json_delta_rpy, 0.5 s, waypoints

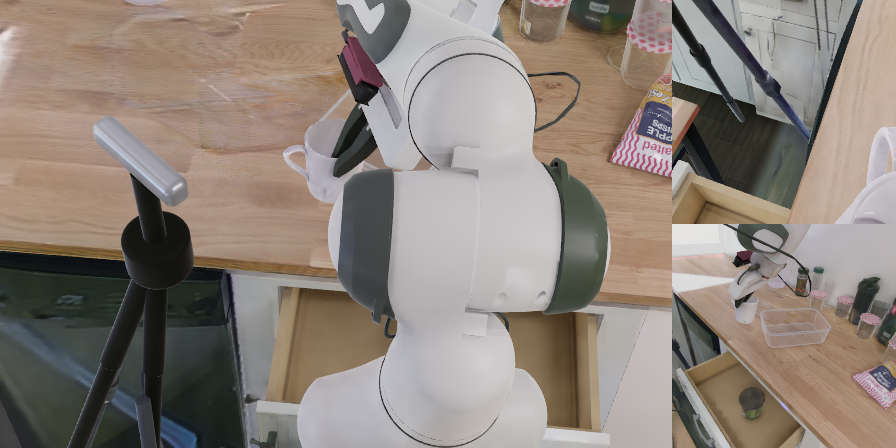R 387 112 166, -18 48 -86, 94 34 -1, 10. Camera -571 47 1235, 63 5 -78, 7 -100 0

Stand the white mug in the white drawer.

{"arm": {"position": {"x": -87.6, "y": -188.0, "z": -23.2}, "rotation": {"roll": -1.9, "pitch": -1.1, "yaw": -8.3}, "grip": 0.00}}
